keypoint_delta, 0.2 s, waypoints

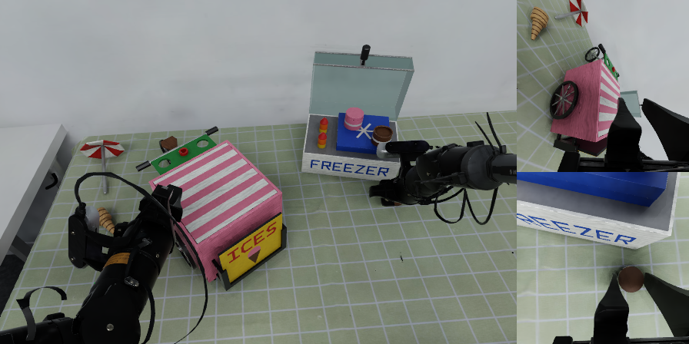R 270 594 433, -1 91 41, 100 1 1, 48. L -149 397 292, 8 32 95, 36 -89 27, 32. Camera 606, -3 75 66, 100 5 0

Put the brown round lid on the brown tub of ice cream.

R498498501515499505489498505 L499501500504495500500503499
